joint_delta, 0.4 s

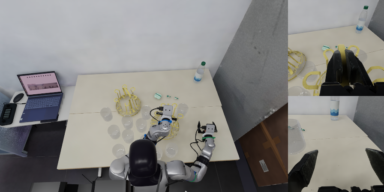R joints -2 -38 -35 14 27 12 27, 307 -425 90, 96 -18 -21, -17 -98 7, 82. L joints -81 -37 -4 8 -29 70 65, 342 -153 271, 92 -25 -31, -27 -96 -1, 6. Camera -129 -6 1128, 55 -1 -83, -6 -100 -3

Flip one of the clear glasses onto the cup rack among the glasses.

L587508392483519435507494
